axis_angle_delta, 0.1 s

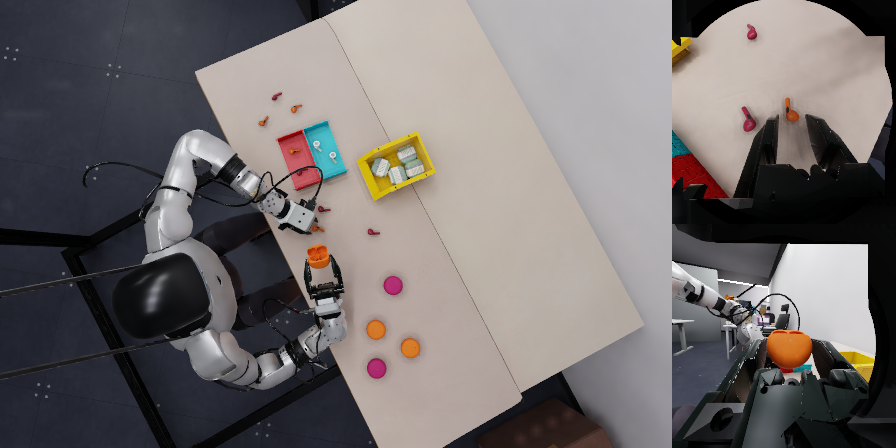R 255 -51 166, 19 95 26, 98 -21 4, 49. L 266 41 23, 44 -55 -71, -78 -63 0, 31. Camera 290 -60 1077, 3 8 -100, 92 -40 0

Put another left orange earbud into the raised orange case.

right position: 0.0 0.0 0.0; rotation: -0.10 -0.70 0.71 0.1; gripper: 0.6
left position: 0.1 -0.1 -0.7; rotation: -0.62 0.22 -0.75 0.1; gripper: 3.0
